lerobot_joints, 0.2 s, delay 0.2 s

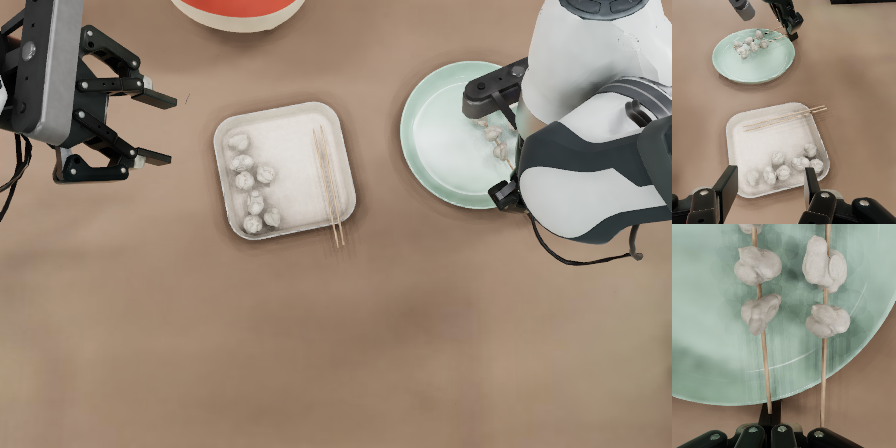R joints 57 7 -6 -157 16 147 11, 180 -278 19, -27 -13 -95, 43 -90 1, 2. L joints -47 -14 -10 -160 -102 153 129, 219 132 176, -3 -71 -71, -100 5 0, 52. Camera 1 -1 858, 19 -5 -98, 0 -100 5
{"right_j1.pos": 56.7, "right_j2.pos": 7.1, "right_j3.pos": -6.0, "right_j4.pos": -156.7, "right_j5.pos": 16.4, "right_j6.pos": 147.1, "right_j7.pos": 10.8, "right_grip.pos": 3, "left_j1.pos": -47.4, "left_j2.pos": -14.2, "left_j3.pos": -9.5, "left_j4.pos": -160.3, "left_j5.pos": -101.8, "left_j6.pos": 153.4, "left_j7.pos": 129.3, "left_grip.pos": 59}

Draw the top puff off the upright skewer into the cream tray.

{"right_j1.pos": 57.0, "right_j2.pos": 1.1, "right_j3.pos": -6.9, "right_j4.pos": -157.3, "right_j5.pos": 13.8, "right_j6.pos": 142.2, "right_j7.pos": 13.3, "right_grip.pos": 0, "left_j1.pos": -47.4, "left_j2.pos": -14.2, "left_j3.pos": -9.5, "left_j4.pos": -160.3, "left_j5.pos": -101.8, "left_j6.pos": 153.4, "left_j7.pos": 129.3, "left_grip.pos": 59}
